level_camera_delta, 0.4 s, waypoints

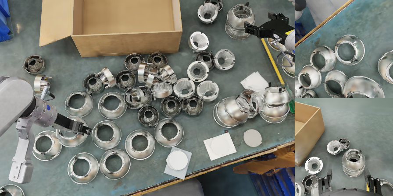R 315 694 451, -30 58 76, 92 -2 39, 69. L -189 783 157, 34 94 -8, -91 35 20, 9. Camera 874, 0 95 31, 100 0 0

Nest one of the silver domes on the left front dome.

L512497456500471500491
